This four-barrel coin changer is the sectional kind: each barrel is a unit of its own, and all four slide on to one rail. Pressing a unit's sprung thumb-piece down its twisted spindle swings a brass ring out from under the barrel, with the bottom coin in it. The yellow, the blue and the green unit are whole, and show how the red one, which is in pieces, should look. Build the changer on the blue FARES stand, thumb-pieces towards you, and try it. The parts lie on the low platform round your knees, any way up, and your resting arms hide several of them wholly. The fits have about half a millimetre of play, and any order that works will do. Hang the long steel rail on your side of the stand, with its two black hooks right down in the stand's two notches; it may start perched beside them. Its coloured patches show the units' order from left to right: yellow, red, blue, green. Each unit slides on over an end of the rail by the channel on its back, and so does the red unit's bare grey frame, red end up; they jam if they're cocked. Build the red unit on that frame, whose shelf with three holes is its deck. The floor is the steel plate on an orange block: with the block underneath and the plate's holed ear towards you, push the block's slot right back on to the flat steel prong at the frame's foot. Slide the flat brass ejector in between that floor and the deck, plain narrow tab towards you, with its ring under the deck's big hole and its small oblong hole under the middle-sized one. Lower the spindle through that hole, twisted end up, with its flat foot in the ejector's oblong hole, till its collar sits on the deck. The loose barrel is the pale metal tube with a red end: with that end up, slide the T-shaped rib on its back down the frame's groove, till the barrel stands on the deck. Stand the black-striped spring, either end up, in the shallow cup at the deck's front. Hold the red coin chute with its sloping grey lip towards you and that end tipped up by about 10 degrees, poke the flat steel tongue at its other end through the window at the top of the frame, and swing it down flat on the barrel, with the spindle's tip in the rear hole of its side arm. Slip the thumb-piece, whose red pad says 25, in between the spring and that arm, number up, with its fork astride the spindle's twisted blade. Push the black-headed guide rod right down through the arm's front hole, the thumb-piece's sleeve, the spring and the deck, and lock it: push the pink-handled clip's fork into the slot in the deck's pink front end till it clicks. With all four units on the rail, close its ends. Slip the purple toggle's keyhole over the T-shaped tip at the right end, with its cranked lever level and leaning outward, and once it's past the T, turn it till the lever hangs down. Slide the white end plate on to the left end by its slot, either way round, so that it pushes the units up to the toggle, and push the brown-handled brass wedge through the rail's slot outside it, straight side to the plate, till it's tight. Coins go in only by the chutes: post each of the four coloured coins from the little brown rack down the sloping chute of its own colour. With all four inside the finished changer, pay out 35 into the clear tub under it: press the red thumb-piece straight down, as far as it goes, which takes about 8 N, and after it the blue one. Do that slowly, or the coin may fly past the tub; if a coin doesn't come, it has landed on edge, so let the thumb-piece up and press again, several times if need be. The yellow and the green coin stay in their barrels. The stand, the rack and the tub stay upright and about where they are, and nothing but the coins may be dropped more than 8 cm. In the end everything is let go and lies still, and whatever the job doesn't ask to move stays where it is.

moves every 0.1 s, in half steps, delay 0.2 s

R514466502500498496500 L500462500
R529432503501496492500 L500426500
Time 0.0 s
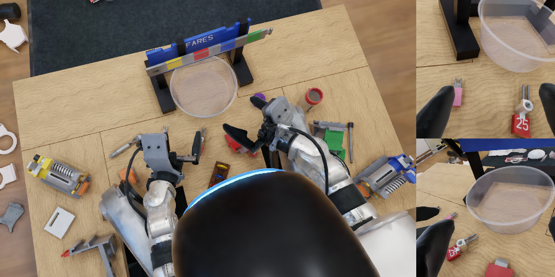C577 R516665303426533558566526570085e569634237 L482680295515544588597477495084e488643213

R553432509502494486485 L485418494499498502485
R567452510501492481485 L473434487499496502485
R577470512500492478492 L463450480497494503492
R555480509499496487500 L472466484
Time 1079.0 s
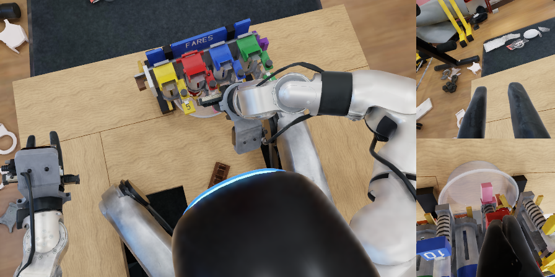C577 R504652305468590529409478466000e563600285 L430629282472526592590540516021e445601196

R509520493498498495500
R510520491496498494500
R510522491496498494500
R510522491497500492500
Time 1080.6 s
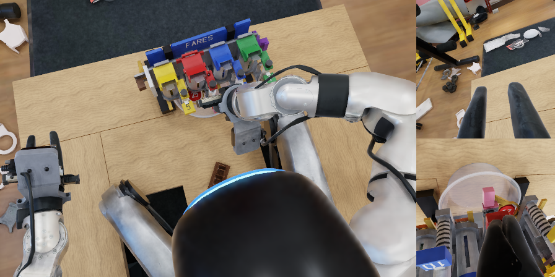C577 R504654305468590529409478466000e563601285 L430629282472526592590540516021e445601196

R512516492497498492500
R512518492497498492500
R513520490497500492500
R513522490497500492500
R515522491497500492500
R515524491497498492500
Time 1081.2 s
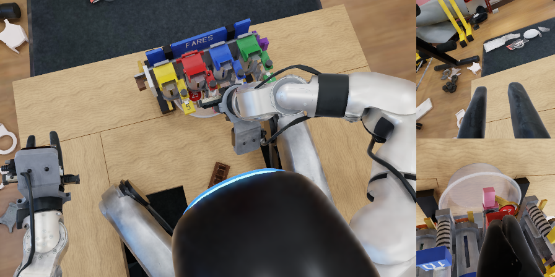C577 R504654305468590529408478466000e563601285 L430629282472526592590540516021e445601196

R515526489497498492500
R515526489497498492500
R515526489495498491500
R515526489495500491500
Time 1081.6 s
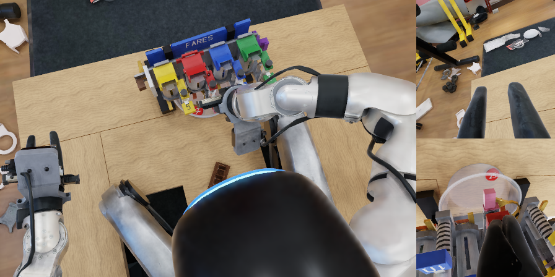C577 R504654305467590529409478466000e563602285 L430629282472526592590540516021e445601196

R514528486495498491500
R514530486495498491500
R515530485495498491500
R517530485493500491500
R516532483493500491500
R515532485493500491500
R515532485495500491500
R517532485493498491500
R517532485493498491500
R518532483493498491500
R518532483493500491500
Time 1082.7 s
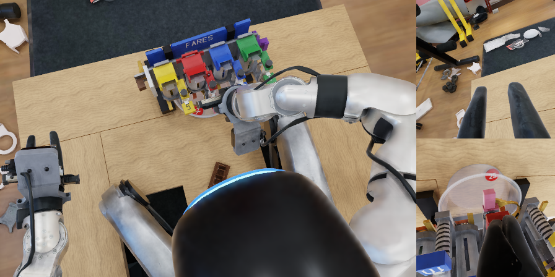C577 R504655305467590529409478465000e563602285 L430629282472526592590540516021e445601196

R518532483493500491500
R518532483493500491500
R515526485495500491500
R513520488494500493500
R512514487496500494500
R510510491496500494500
R511506494498500495500
R509502495
R505496498500500496500
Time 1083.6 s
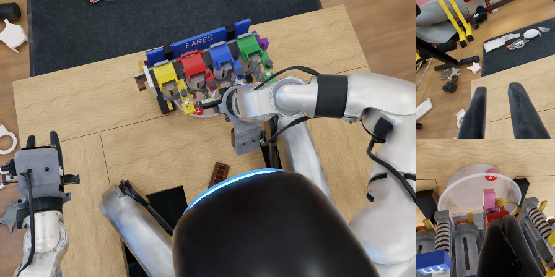C577 R504654305467590529409478466000e563601285 L430629282472526592590540516021e445601196

R503492499
R502486501503500499500
R499484502
R499480502
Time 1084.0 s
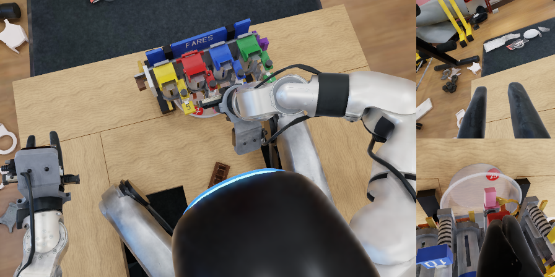C577 R505653305469590529409479465000e563600285 L430629282472526592590540516021e445601196

R497476501502500501500
R497474501
R497474501
R497474503501500503500
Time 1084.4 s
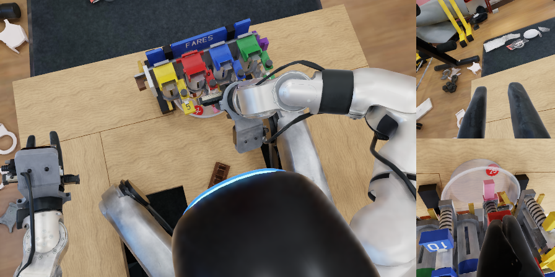C577 R505649305469590530408480465000e563599285 L430629282472526592590540516021e445601196

R495474502
R496482500
R497490501
R499496502
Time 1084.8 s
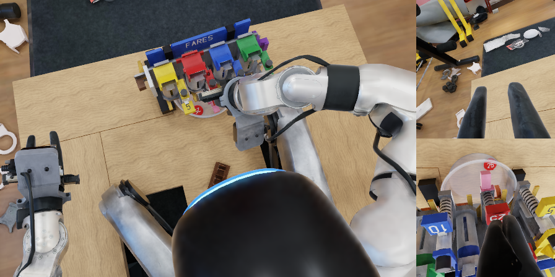C577 R504645305468590530409479465000e564597285 L430629282472526592590540516021e445601196

R499496502
R499496502
R499496502
R497496501
R497496501
R497496501
R497498501
R497496501
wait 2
R523488503506494500500
R540482503508488501500
R540482501508486501500
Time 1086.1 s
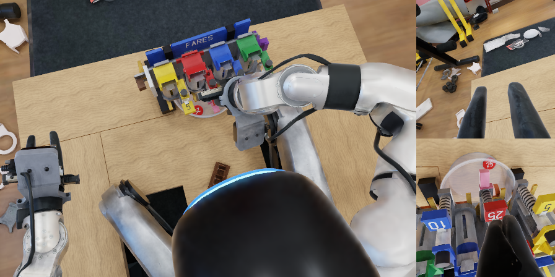C577 R507644306467589531409479464000e566595285 L430629282472526592590540516021e445601196

R530492501502492501500
R527498507499500502500
R527500509497504501500
R525500508498506499500
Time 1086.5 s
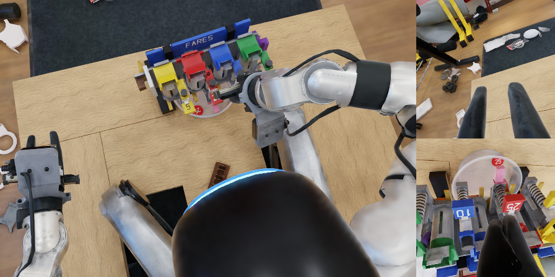C577 R513642307466588531410479461000e572592283 L430629282472526592590540516021e445601196

R519500508
R519502506497504501500
R517504505
R519504508497504501500
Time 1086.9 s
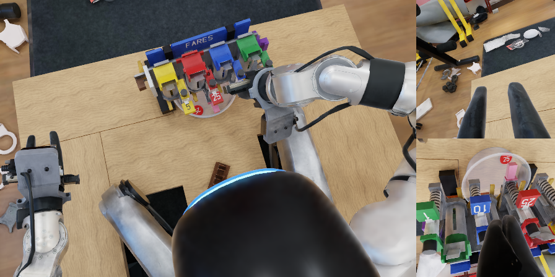C577 R516641308466588532410479462000e574591281 L430629282472526592590540516021e445601196

R517502507498504499500
R515502506
R507502503
R506504502
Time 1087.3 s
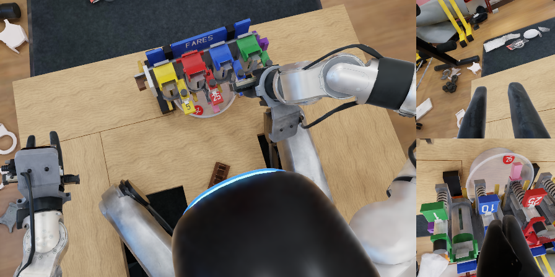C577 R518641308466588532409478464000e575590280 L430629282472526592590540516021e445601196

R506504502
R504504502
R504504502
R504504502
R504504502
R506504502
R504504502
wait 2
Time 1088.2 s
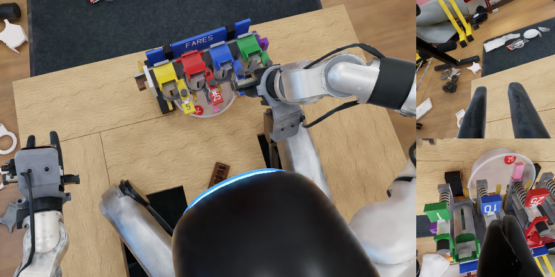C577 R518641309466589532409478464000e575590280 L430629282472526592590540516021e445601196

hold
R501506503
R500512504496502498500
R500516506
R500518506
R500516506498500499500
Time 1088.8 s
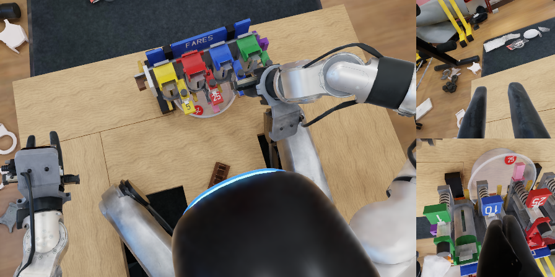C577 R518643309467589530409477466000e575591281 L430629282472526592590540516021e445601196

R500518504496500498500
R500518504
R501514503
R501510503
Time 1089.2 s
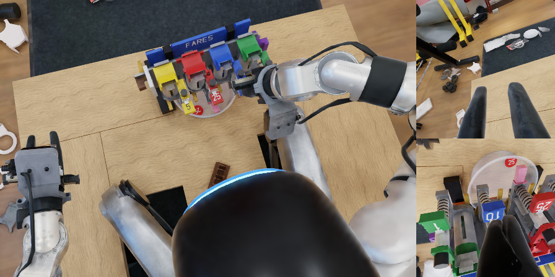C577 R517646310467590529409477467000e573592281 L430629282472526592590540516021e445601196

R502508501
R503508499
R503508497
R502508496499498497500
